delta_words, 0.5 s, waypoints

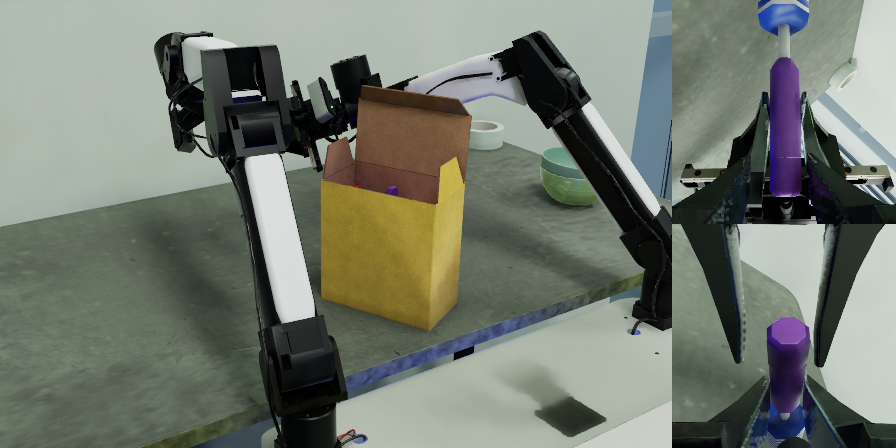R -123 385 1297, -96 28 -8, -25 -64 73, 17. L -115 358 1270, 55 53 64, -23 -64 73, 31. Camera 592, 0 38 92, 100 0 0

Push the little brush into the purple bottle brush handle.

R down 5 away 1 tipright 1 close 17 L right 1 up 2 near 1 tipaway 0 open 1
